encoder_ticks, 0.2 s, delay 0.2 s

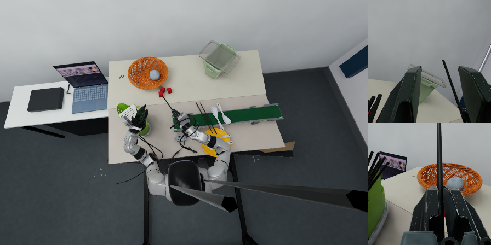R joints -53 -34 40 -19 54 17 -30, 370 31 220, 84 55 3, 54 -84 2, 5. L joints -47 21 44 -8 -42 64 -41, 369 175 278, 73 -57 39, -69 -57 45, 35. Camera 53 -4 987, 30 -2 -95, -12 -99 -1
1445,1663,2501,1833,2658,2245,1702,5,1514,2287,2547,1955,1567,2774,1585,35

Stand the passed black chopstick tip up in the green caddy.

1407,1733,2538,1901,2563,2168,1731,0,1448,2292,2513,2102,1547,2763,1511,36
